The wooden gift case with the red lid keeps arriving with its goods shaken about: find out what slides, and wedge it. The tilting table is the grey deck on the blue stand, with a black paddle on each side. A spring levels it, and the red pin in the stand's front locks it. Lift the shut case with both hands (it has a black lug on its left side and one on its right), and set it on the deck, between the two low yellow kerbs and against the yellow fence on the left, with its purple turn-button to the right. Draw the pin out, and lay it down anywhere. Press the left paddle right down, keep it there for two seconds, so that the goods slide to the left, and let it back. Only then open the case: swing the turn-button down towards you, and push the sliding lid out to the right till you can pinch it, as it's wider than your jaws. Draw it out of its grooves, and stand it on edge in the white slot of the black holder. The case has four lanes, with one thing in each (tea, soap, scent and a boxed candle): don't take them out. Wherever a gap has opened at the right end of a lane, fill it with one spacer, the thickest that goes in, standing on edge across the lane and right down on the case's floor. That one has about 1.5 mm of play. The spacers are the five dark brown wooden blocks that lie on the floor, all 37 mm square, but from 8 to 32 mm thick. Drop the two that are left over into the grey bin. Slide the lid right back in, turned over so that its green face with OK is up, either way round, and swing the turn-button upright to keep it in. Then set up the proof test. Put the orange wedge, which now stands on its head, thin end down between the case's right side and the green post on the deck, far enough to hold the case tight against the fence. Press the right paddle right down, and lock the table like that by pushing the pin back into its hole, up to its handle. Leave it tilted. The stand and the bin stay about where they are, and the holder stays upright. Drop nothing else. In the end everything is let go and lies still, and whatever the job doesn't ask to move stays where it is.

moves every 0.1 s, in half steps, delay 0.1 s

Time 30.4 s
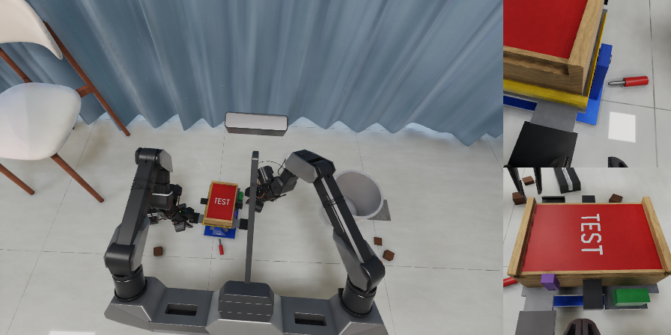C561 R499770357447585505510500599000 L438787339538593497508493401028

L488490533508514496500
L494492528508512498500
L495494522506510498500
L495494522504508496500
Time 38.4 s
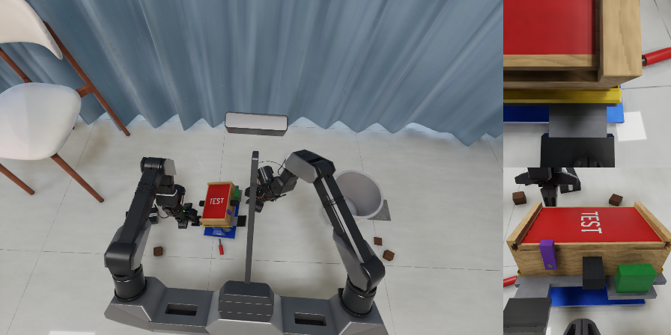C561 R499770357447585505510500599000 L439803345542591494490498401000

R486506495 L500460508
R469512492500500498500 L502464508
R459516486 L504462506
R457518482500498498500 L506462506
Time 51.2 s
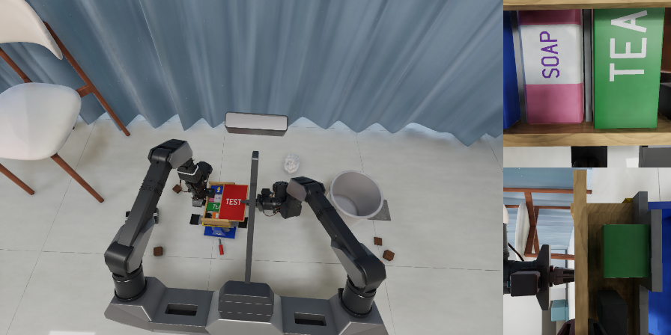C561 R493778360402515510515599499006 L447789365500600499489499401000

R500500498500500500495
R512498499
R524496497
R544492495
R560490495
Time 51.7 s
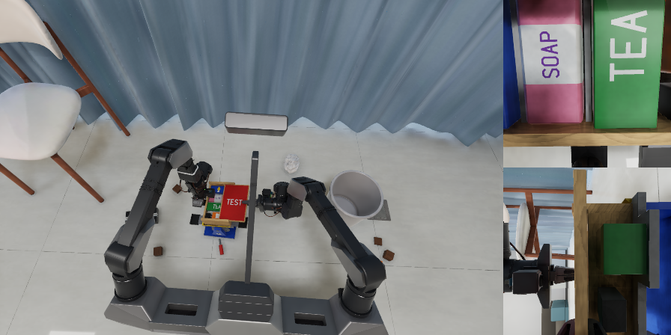C561 R495778360402515511515599499006 L447789365500600499489499401000

R566490496
R566490496
R564488498
R564488498
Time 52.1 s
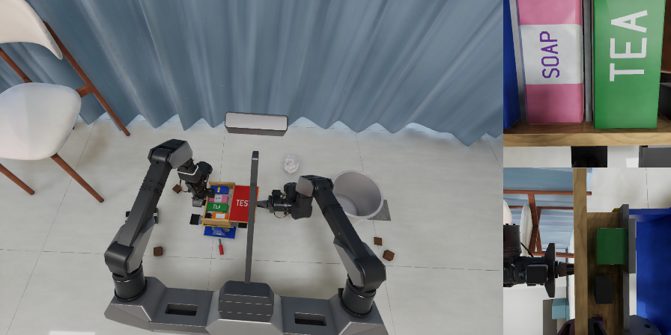C561 R506777358402515510515599498006 L447789365500600499489499401000

R542488504
R518492507 L506494500
R502492506 L510486499
R500494502 L514476501
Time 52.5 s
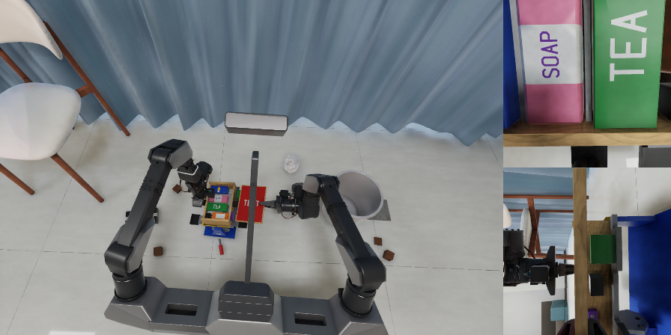C561 R513776358402517511516599498006 L447789365500600498489498401000

R500494502 L514470503
R500494502 L514466503
R500494502 L512466503
L508470504
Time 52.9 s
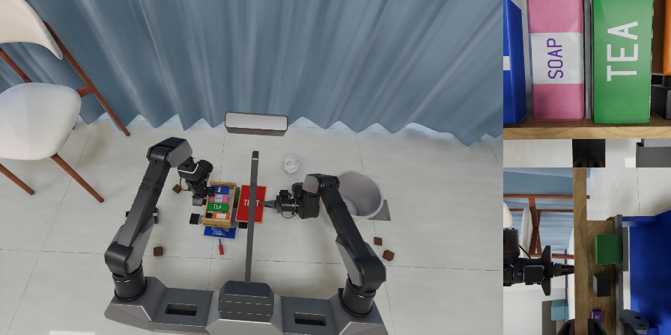C561 R513776358402516511516599498006 L448785365500600498489498401000

L508474504
L508476502
L506476502
L506476502
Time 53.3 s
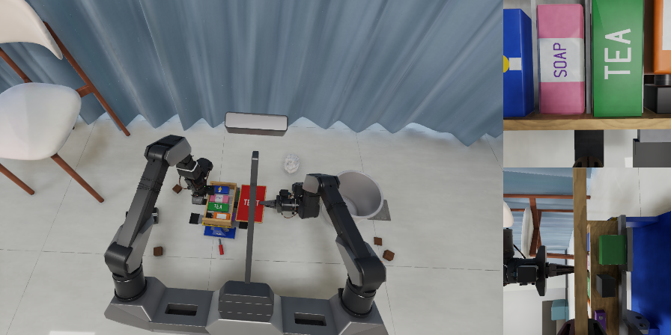C561 R513775358402516511516599498006 L448782365500600498489498401000

L506480504
L508486504
L508490502
L508492502
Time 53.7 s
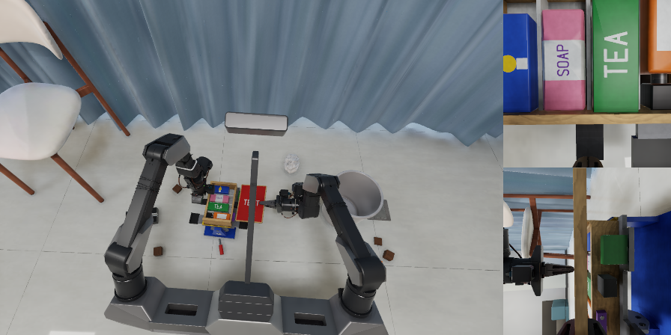C561 R513775358402516510516599498006 L448780365500600498489498401000

L506492502
L506492502
L506492502
L506494500
L504498500
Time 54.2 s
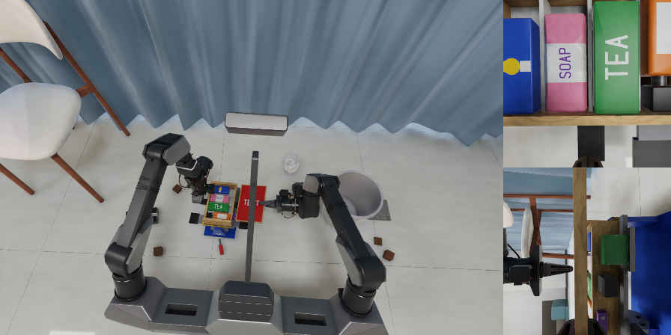C561 R513775358402516510516599498006 L448779366500600499489499401000

hold
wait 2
R512484499 L500480500502500500540
R524466499 L500460500502500500540
R507456514488500505495 L503454516505502484534
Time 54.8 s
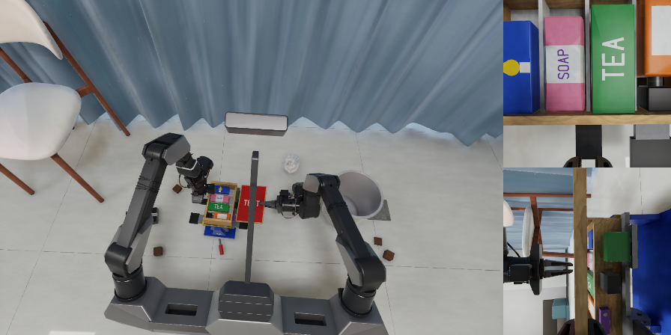C561 R514773357402515510515599498006 L449777365500600499489498401021

R484452531476502509495 L504460534508506469514
R466450534473500514495 L502464538512506465500
R460448532473498514495 L502464538516504467500
R460448532471498514495 L512464529516506465500
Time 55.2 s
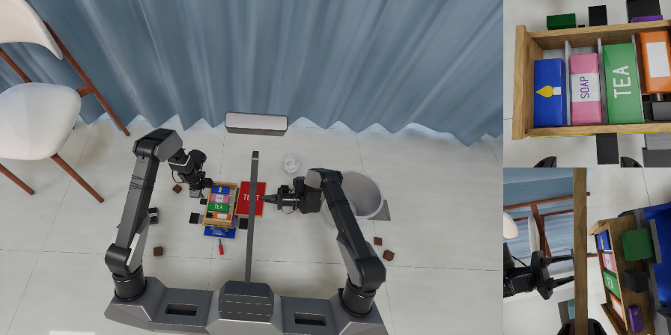C561 R512765361401511508509597479006 L452769370521598503484507401044

R460448534471498514495 L515464525516508465500
R460448534473496514495 L513464523516508467500
R462448532473496512495 L513462521516508467500
R462446532471498512495 L507460520516508467500
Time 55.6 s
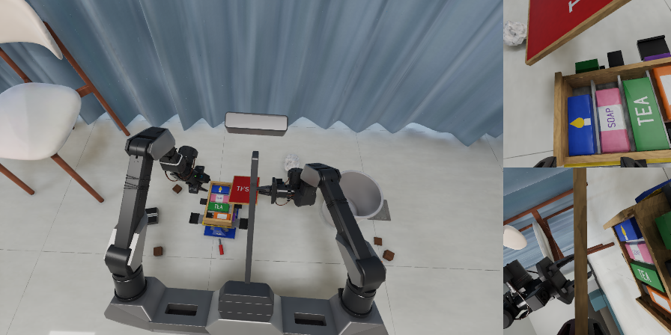C561 R505756367400504505501590456006 L457762374546588511482522404044

R462444532471498512495 L503460518516506467500
R462446532473496512495 L497460516516506467500
R462444532473496512495 L495460512516508469500
R462444532473498512495 L491458513518510469500
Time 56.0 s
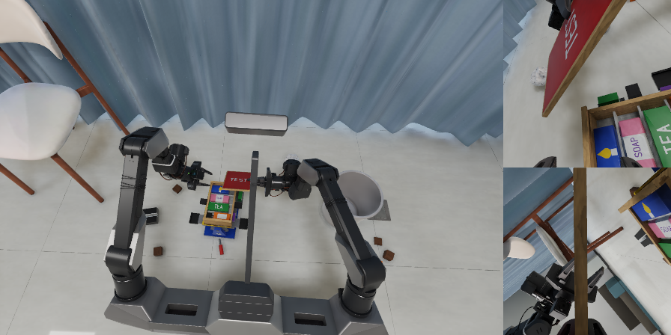C561 R498746373400497504496576436006 L459753377567572516483536408044

R462446530471498512495 L491456513518510469500
R475466519484498507495 L491456511518508469500
R488486509 L492456508518510469500
R496498504 L496458502518512471500
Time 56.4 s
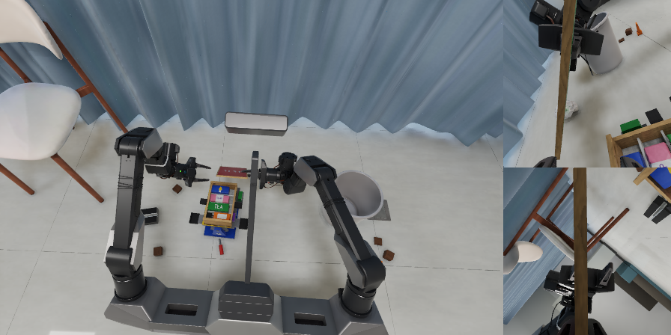C561 R493738377400491502493565424006 L460743378584552517486551415044

R496500504 L500458502518512471500
R498500504 L514462495516514469500
L522466491514516469500
L534488494507510482500
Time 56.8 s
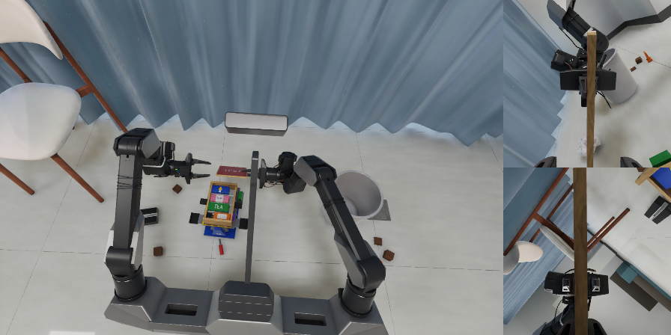C561 R493738378400491502493565424006 L462734378595530513491564424044

L538508500
L540512500
L528510500
L522508503
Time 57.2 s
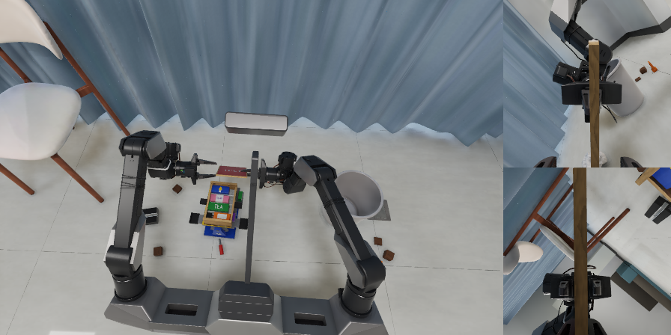C561 R493738378400491502493565424006 L468734378596525511492565425044

L520506505
L518506503
L516506503
L510504503
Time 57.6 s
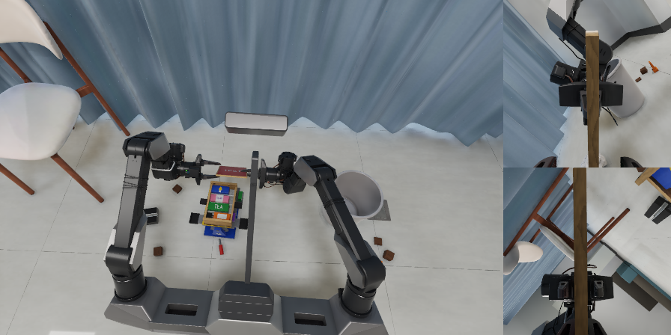C561 R493738378400491502493565424006 L472735378596525511492565424044

L510502503
L512504505
L514504505
L508502504
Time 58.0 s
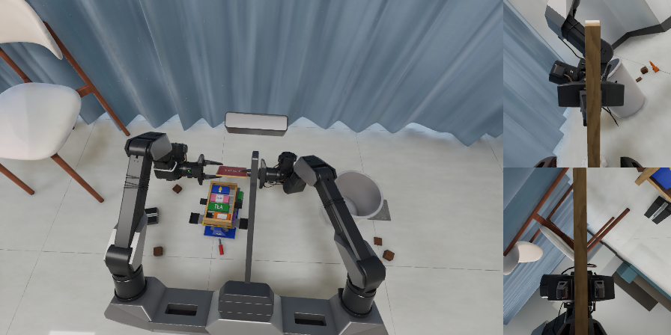C561 R493738378400491502493565424006 L474736378596525511492565424044

hold
hold
hold
L500502500502498500460
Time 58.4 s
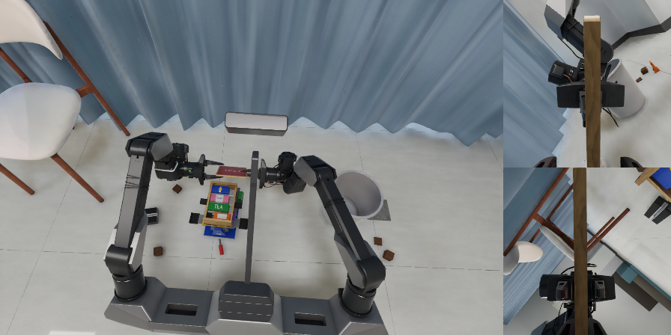C561 R493738378400491502493565424006 L475736378596524511492565425044

L500504498500500500460
L500504494500500500470
L500500498500500500490
L500498500502500500495
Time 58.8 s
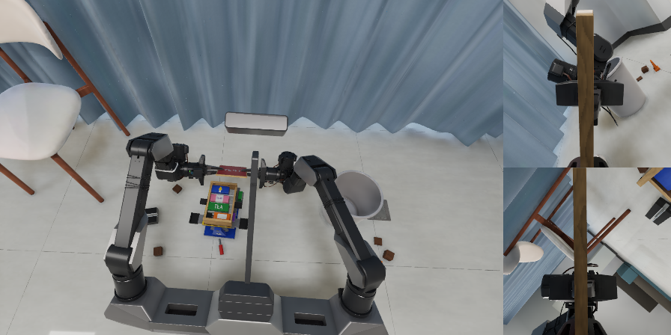C561 R493738378400491503492565425006 L475736378596525512493565425006

L500498500500500500495
L500498498500500500495
hold
R500500500500500500540
R500500500500500500540
R500500500500500500540
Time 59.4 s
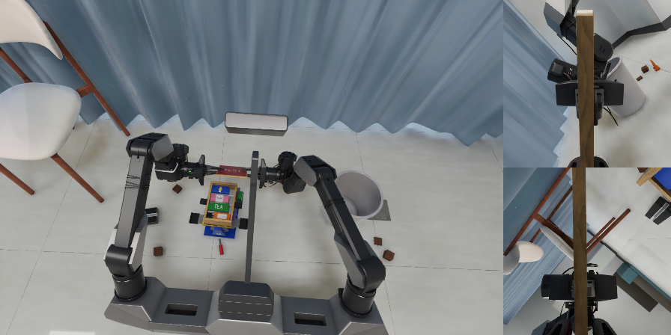C561 R493738378400491503492565424026 L475736378596525512493565425006

R500500500500502500530
R500500500500502500516
R500500500502500500506
hold
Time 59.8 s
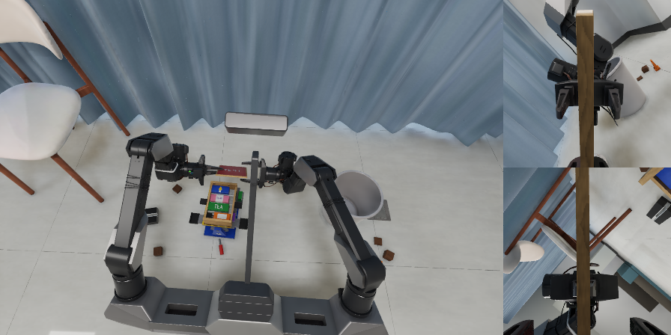C561 R493738378400491503492565425065 L475736378596525512493565425006

hold
hold
R514502499
R530504500
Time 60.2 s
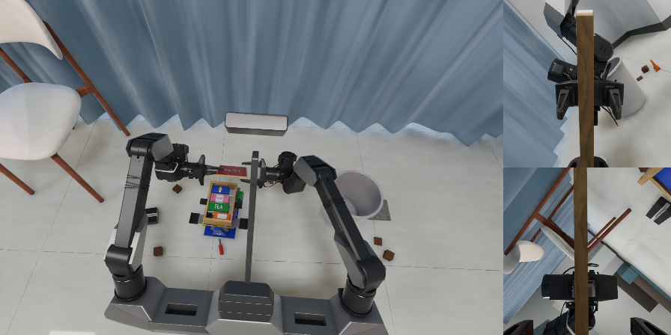C561 R493738378400491503492565425065 L475736378596525512493565425006

R550506499 L490498501
R566506502 L482496499
R574514506500506494500 L458508504496492508495
R579520508499510488500 L437524514491484519495
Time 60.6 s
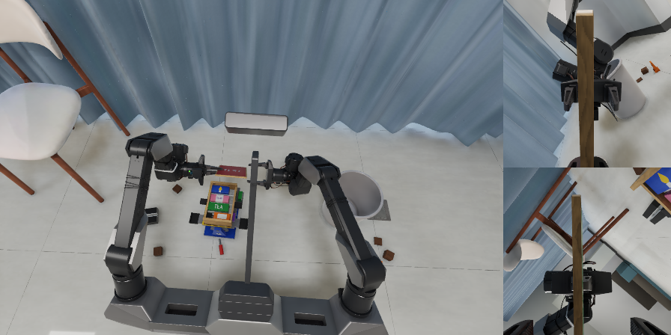C561 R501739377400491503492565425065 L474736378596525512492565425006

R552512505500506492500 L451520513493488514495
R553506509498506492500 L457516512495488512495
R563510508497508490500 L449524513495486516495
R579514512495512488500 L441530511491484521495
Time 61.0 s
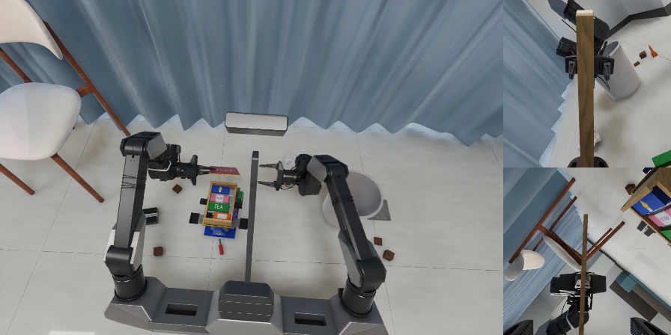C561 R512742378400497507493565425065 L465740380592535519493561421006

R583510515495512488500 L439530512491484521495
R581508515495512490500 L442528509493484518495
R583506515495512490500 L440530507491484519495
R557504511498508492500 L458520504493490512495
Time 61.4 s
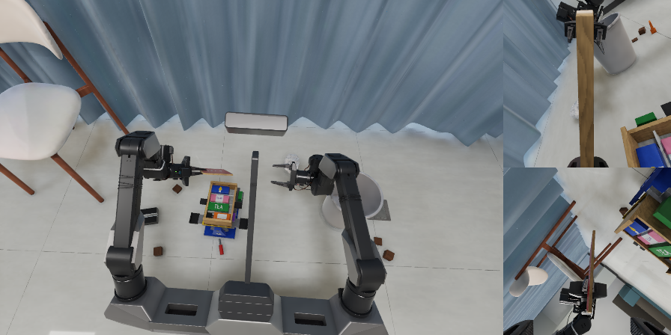C561 R527744380401505515492563423065 L454746382584548526493556417006

R555502513498508492500 L460520504495490514495
R565500514496510492500 L452526505493488518495
R581502515495512490500 L442532505491486519495
R559500511498508494500 L460520504495490512495
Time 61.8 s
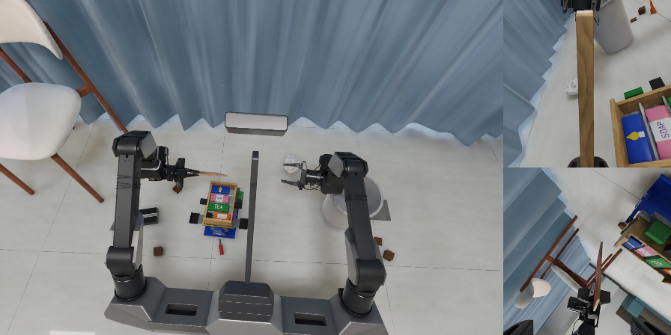C561 R538745382403511520490562422065 L446751382576558529494550414006

R555498511496510494500 L460520502495492512495
R563500512496510492500 L452528499493490516495
R581500515495512490500 L442532499491486521495
R559496513498510494500 L460522500495490514495
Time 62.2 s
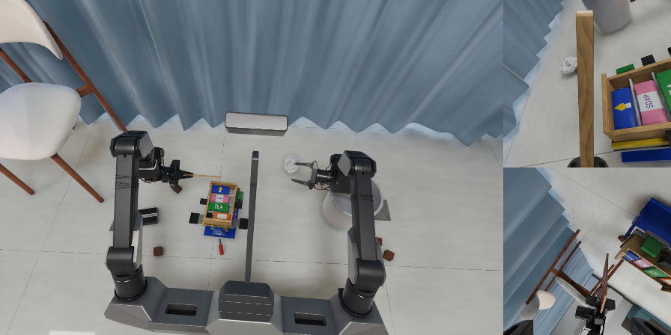C561 R550746384405516526488559420065 L438755382567567531495546411006

R557494513498510494500 L462522496493492512495
R565496512496510494500 L454526495491490517495
R581496515495514490500 L442530493491488521495
R559496513500510492500 L462520496495492514495
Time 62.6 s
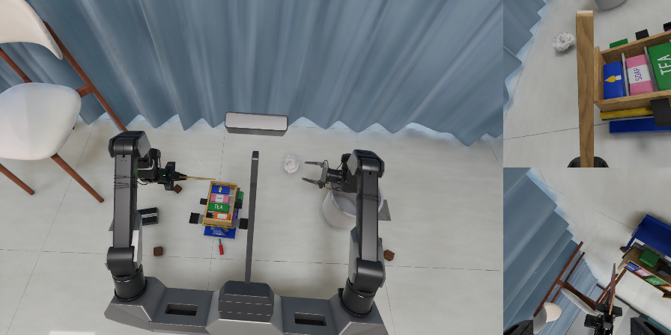C561 R561746386407521532485556419065 L431760381558576531496540409006

R557492511500510494500 L461520492493492514495
R567494510498512494500 L455524489491490517495
R581494511495514490500 L445526485489490521495
R559494509498510492500 L461520490493492512495
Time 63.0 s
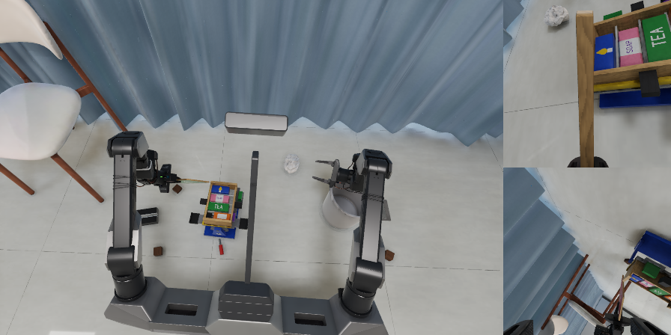C561 R573746387411526538481555419065 L423764379547583530497535406006

R557490509500510494500 L461518490493492512495
R566492506498510492500 L453520487491492519495
R582492505497514490500 L445522481489490521495
R558490507498510494500 L463516488493492512495
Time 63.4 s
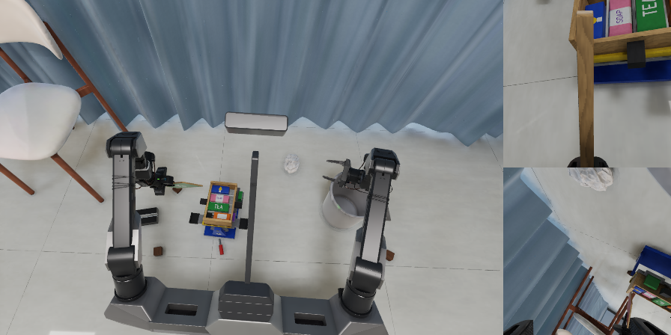C561 R584745388415531543478554419065 L416767376536590527498530404006

R556492503500510494500 L461516486491492513495
R566492500498512492500 L453520479489492519495
R582492499497514490500 L445520477489490521495
R558492501500510492500 L463514484493492512495
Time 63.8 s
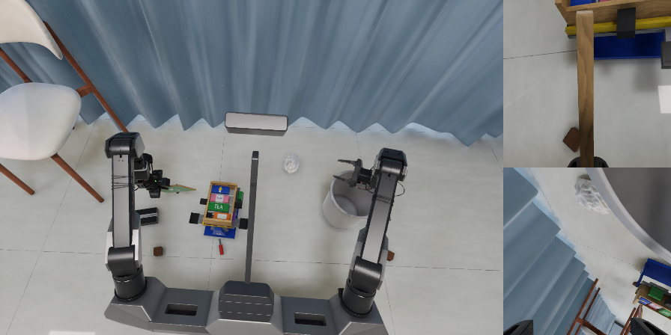C561 R596745388420536549474553419065 L408771373524594523500524403006

R556492499500510492500 L461514480491492513495
R566494494497512490500 L450518475489492519495
R582492493497514488500 L442518471487490521495
R558492497500510492500 L461514480491492513495
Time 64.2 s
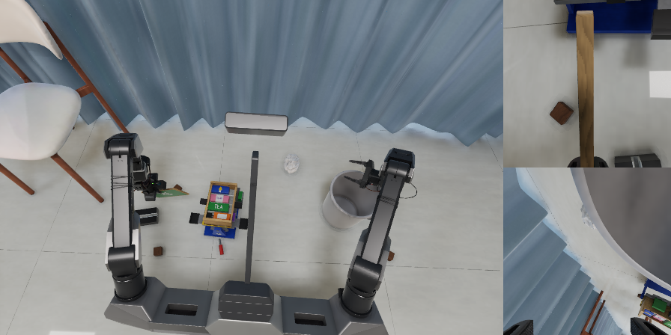C561 R608744387426541554471553420065 L401773370512598518502518402006

R558494495499510490500 L459514480491492513495
R567498488497512488500 L449516477491492519495
R581498483495516486500 L440518471489490521495
R557498489497512490500 L459514478491492513495
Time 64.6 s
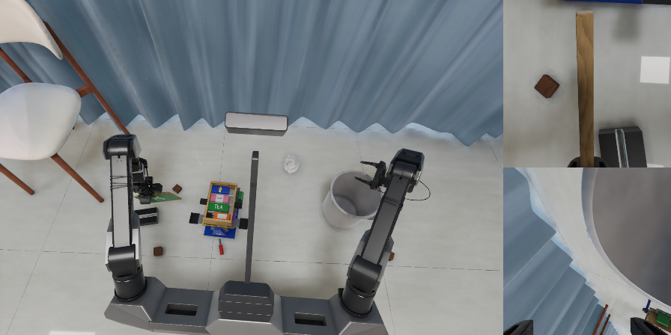C561 R619743385433546558469553421065 L393776365501599512505512401006

R555502485497510490500 L455516477491492515495
R565508478495512486500 L442520473489490519495
R579510473493516484500 L432526468487488521495
R555504481495512490500 L453518477491492513495
